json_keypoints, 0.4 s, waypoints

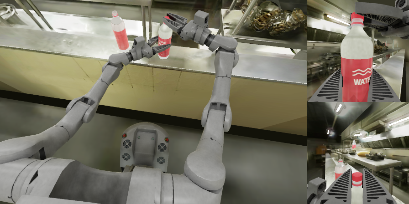R 620 -117 282, 53 84 1, 84 -54 1, 30. L 624 -121 132, 58 -82 1, -82 -58 1, 80. Base. Camera -55 -111 747, 39 4 -92, 10 -100 0
{"right": {"points": [555.8, -218.2, 281.1, 598.8, -103.4, 282.2, 641.2, -130.2, 282.6]}, "left": {"points": [554.9, -23.0, 130.9, 583.1, -149.9, 132.1, 664.8, -92.3, 131.1]}, "base": [0.0, 0.0, 0.000]}

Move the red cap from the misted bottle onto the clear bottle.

{"right": {"points": [555.7, -218.1, 305.4, 603.3, -106.2, 306.3, 636.7, -127.4, 306.5]}, "left": {"points": [555.4, -24.7, 127.5, 599.4, -140.4, 127.8, 648.9, -105.8, 127.3]}, "base": [-0.1, -0.3, -0.001]}
